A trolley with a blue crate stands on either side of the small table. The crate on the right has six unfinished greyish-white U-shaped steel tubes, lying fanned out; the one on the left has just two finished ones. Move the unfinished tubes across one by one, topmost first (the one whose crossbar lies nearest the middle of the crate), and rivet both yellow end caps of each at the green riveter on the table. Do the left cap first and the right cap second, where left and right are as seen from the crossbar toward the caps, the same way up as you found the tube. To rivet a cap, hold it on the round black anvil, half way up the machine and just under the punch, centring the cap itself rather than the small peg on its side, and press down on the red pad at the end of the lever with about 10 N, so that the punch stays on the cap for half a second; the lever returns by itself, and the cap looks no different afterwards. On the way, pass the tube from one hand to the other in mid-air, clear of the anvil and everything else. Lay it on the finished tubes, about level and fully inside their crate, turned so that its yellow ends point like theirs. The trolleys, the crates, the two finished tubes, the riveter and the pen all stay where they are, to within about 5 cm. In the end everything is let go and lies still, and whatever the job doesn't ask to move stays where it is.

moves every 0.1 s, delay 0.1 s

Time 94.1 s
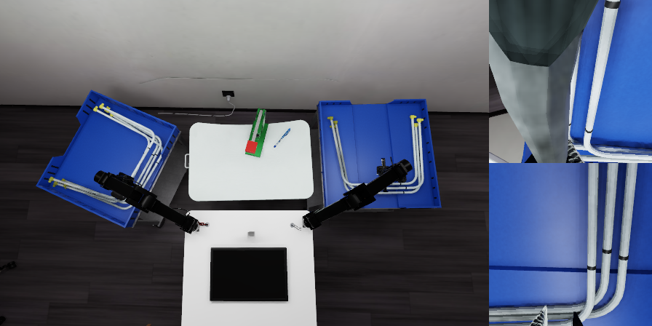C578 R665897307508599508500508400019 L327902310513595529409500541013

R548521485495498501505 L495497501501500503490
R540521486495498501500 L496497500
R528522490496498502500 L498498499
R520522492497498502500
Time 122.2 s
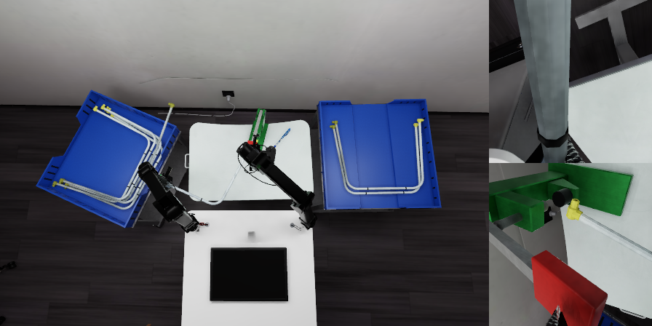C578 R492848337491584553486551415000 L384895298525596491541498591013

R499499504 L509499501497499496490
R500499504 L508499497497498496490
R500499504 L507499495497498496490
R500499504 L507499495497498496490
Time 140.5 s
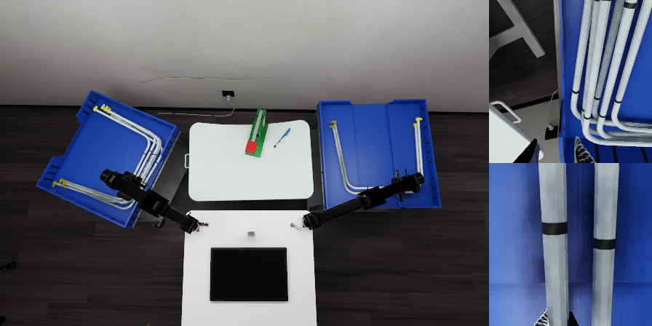C578 R699932296517599500500500400013 L343887307514595527409501542025

R496507500499500501488
R496499500
R496492499
R495477491
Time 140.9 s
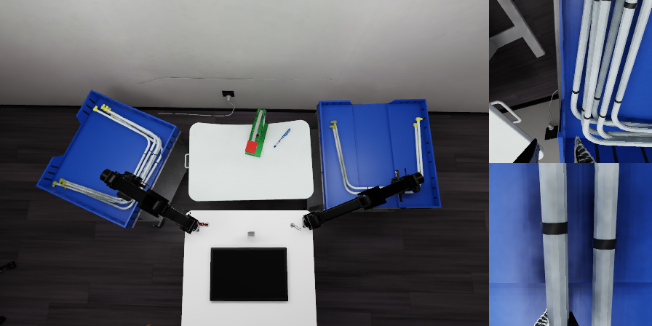C578 R699932296517599500500499400013 L343887307514595527409501542025

R493463485
R495451480
R498447481503499499490
R498454485504499499490
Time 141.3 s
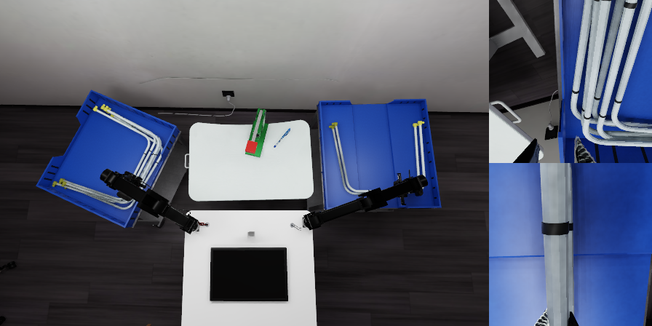C578 R697921289515599496499496400013 L343887307514595527409501542025

R495462489504498500490
R495472495504498501490
R496478499504498501490
R498486503504498500490
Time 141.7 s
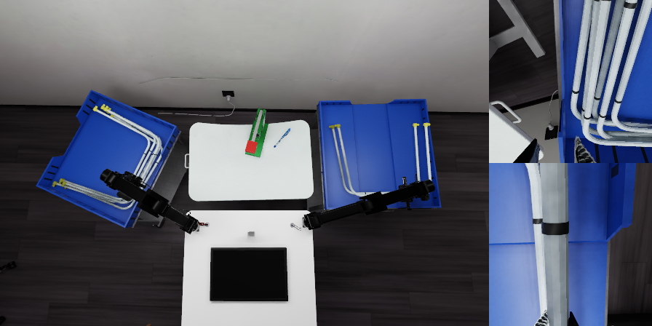C578 R696909283515599495499495400013 L343887307514595527409501542025

R500489505504499499490
R501491507505499499490
R501492507505499499490
R501492507505499499490
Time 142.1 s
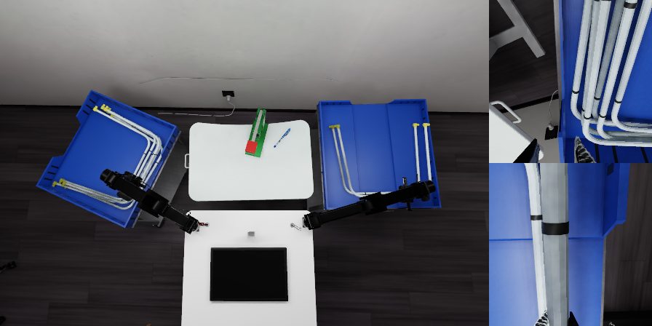C578 R695908282515599495500495400013 L343887307514595527409501542025

R501492506504499499490
R501494505503499499490
R501496503
R501498502
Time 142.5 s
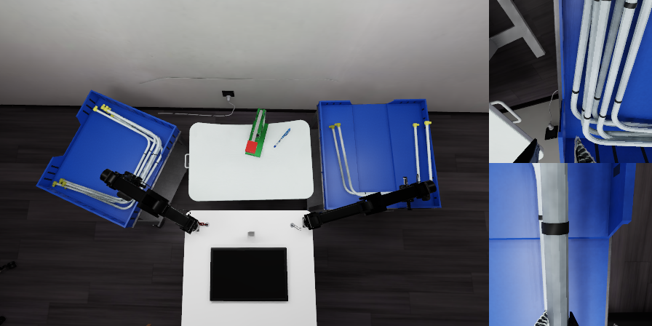C578 R696907283515599498500498400013 L343887307514595527409501542025

hold
hold
hold
R496499501 L508497501501502501500
R492499502500499500490 L515495502502504501500
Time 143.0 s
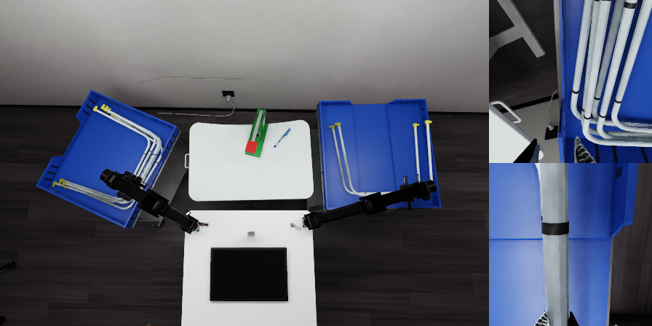C578 R695906283515599499500499400013 L344887307514595527410501543025

R484497505500497500490 L529489504504507502500
R480497508500495500490 L539485507505510503500
R467495511500492500490 L554480510507514504500
R456494515501490500490 L562478511508516504500
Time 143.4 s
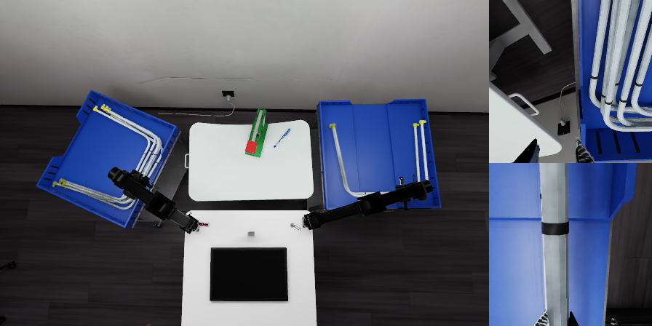C578 R688905284514599499503498400013 L355883309514595528414497551025

R444492518501488500490 L566477512508517504500
R439491520501487500490 L566477512508517504500
R434491520501487500490 L566477511508516504500
R433492520501487501490 L566478511507516504500
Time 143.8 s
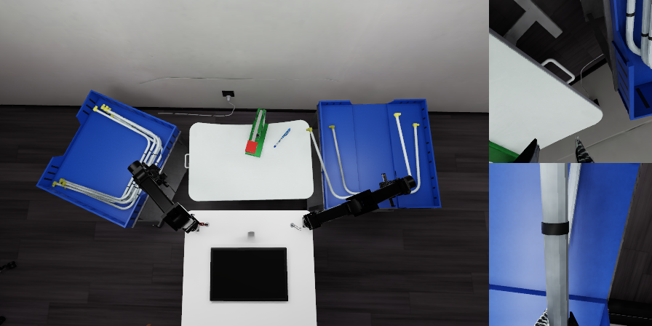C578 R665901289513599501518499402013 L381874314515593534429487569025

R433493519501487502490 L566479511507515504500
R433494518500487502490 L565479510507515504500
R436495517500488502490 L565478510507514505496
R441495515500490502490 L564478511507514505500
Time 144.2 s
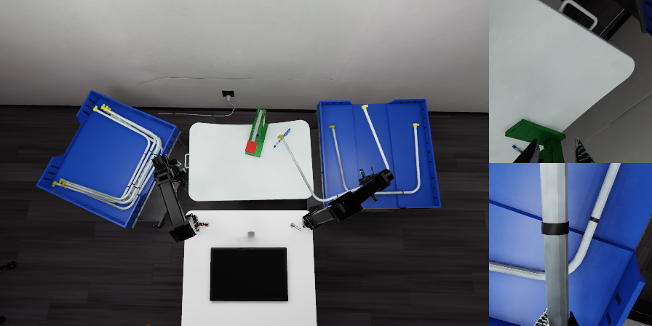C578 R638896295511599504536500407013 L407866319518591537447477582025

R454498517499494502490 L564477513508514504500
R464501519499497502490 L563477513508514504500
R478503516 L564476513508514504500
R487504511 L564477513508514505500
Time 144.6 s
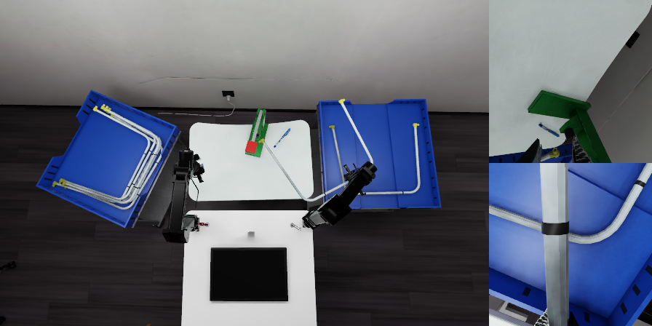C578 R621894302509599506545501411013 L433857324522589540468468589022

R494504504 L565479514508514505495
R498504500 L565480514508515505495
R500504498 L566483514509516505494
R500504498 L566485513509517505500
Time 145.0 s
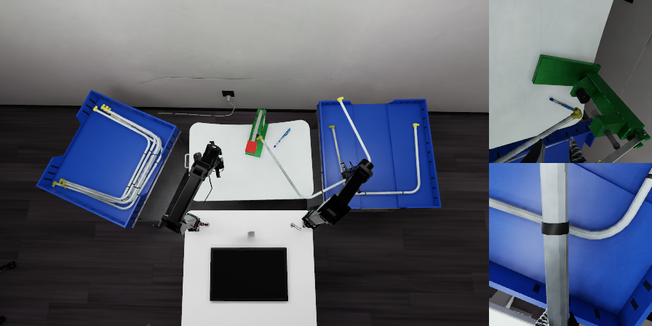C578 R619894304509599506544502410013 L459850329526587543490458590017

R500504498 L562491513508517505493
R500504498 L558495513508517505494
R500504499 L546499511507514504495
R499503499 L538500509507512503500
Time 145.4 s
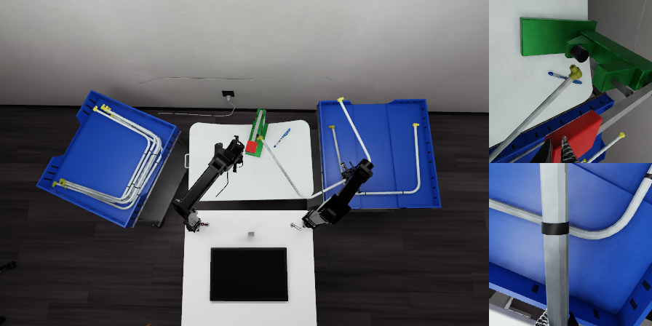C578 R619894304509599505543501410013 L483847334530585544512451587007

L526498509506509502495
L520498507505507502500
L510497505503504501500
L504497502
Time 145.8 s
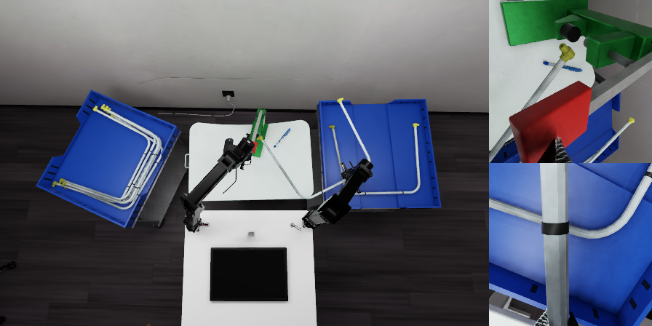C578 R619895304509599505543500410013 L492848337532584544522448583000

L501498501
L501498501
L501498502
L501498502
L501498501
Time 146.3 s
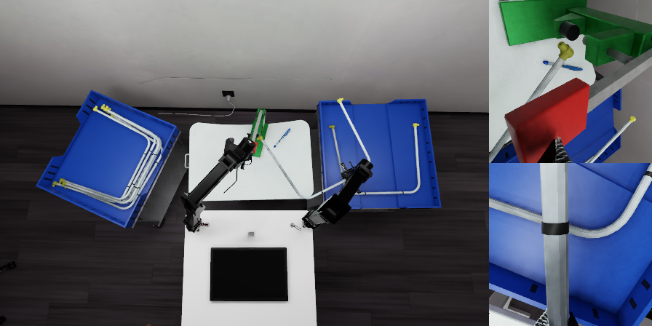C578 R619895304509599505543500410013 L493848337532584544523448582000

L501498501
L501498501
hold
hold
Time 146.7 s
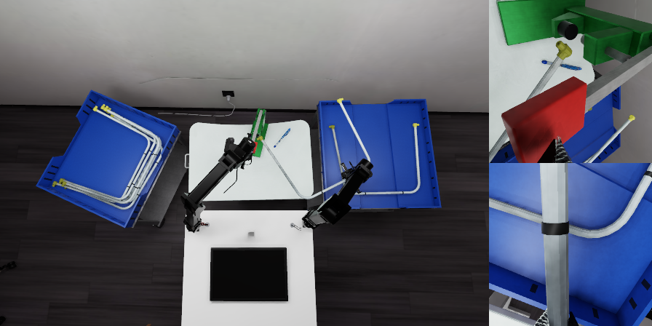C578 R619895304509599505543500410013 L493847338532584545524447582000

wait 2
R499499503
R497499505
R495498509
R494497512
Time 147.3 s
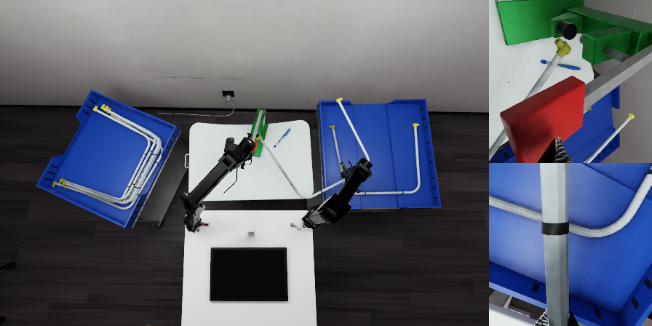C578 R618895305509600504544500410013 L493847338532583545524447582000

R493497513
R492498513
R494498510
R496498507
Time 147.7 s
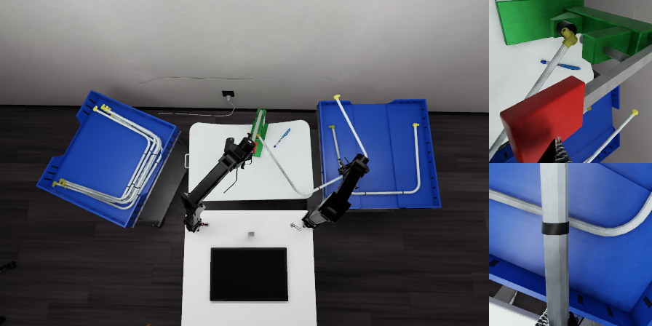C578 R615895310509599505544500410013 L493847338532583545524447582000

R498500503 L500507500
R500502501 L500513500
R500503500 L499525499
R501504500 L498532498
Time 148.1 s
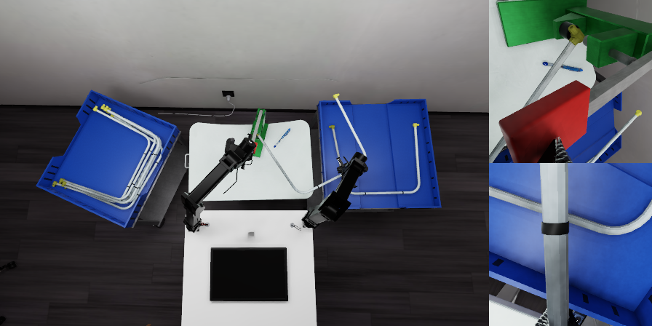C578 R614895311509600504543500410013 L493851338532583545524447581000

R501504500 L498539497
R501504501 L498539498
R501503501 L498535499
L498532498
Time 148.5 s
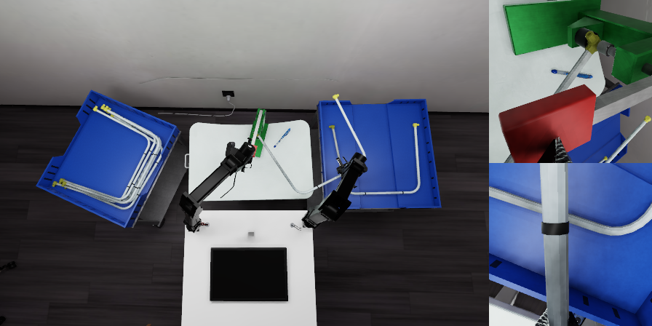C578 R614897311509600504543500410013 L493865337532583545524447581000

L497525497
L497525497
L495525495496500503500
L494525493495500505500
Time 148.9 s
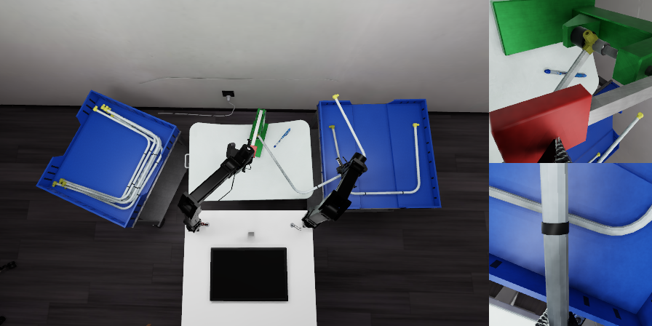C578 R614897311508600504543500410013 L494867338536579550520441578000

L492525492494500506500
L492525492493500506500
L492525492493500506500
L492525491493500506500
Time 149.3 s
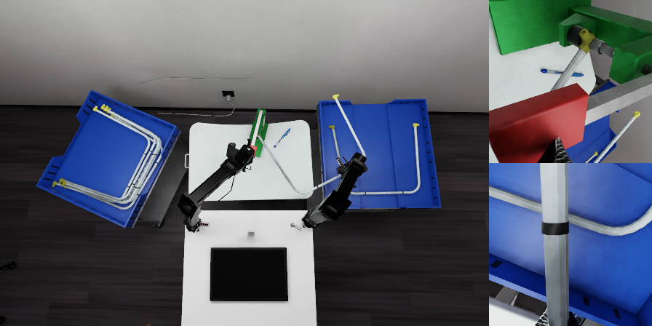C578 R614897311509600504543500410013 L494867338537578551520440577000

L491525491493500506500
L491525491493500506500
L491525491493500506500
L492525491493500506500
L492525491493500506500
L491525491493500506500
L491520492493500506500
L492515492492500506500
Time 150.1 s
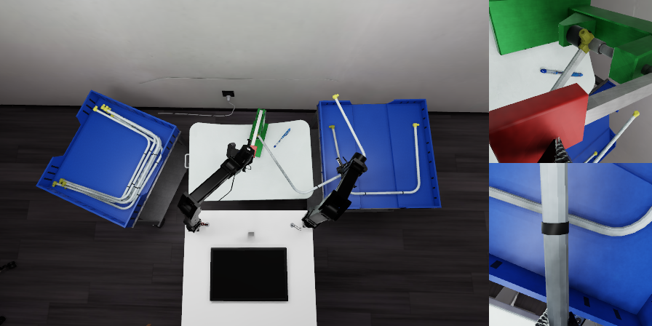C578 R614897311509600505543500410013 L494867338537578551520440577000

L492505492493500506500
L492495493493500505500
R495494497 L493480495495500504500
R490489495 L496468497496500502500
